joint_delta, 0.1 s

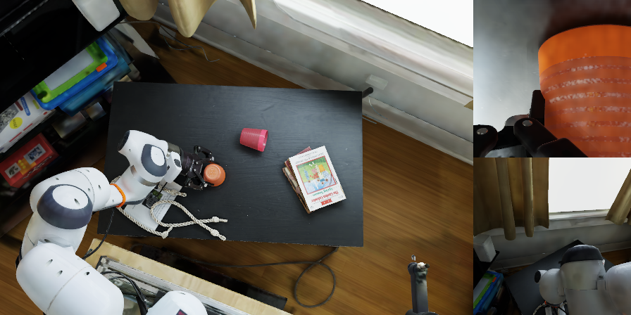R joints 74 91 -34 -98 13 143 130, 429 92 36, 8 -75 -66, 99 11 0, 69. Camera 244 -82 1485, 18 8 -98, 35 -94 -2

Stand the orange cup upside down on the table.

R505498499494500501501460
